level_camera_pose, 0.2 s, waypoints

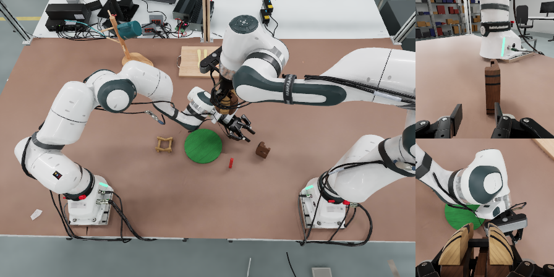R 56 754 542, -8 99 8, 71 0 70, 83. L 196 1051 532, 80 33 -50, -54 0 -84, 48. Camera 1123, -1 90 44, 100 1 0
R514688385492599508571500570083 L549763383580533450446500416048

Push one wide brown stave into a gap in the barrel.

R515688385491599509571500571044 L547762379582532452449500414048
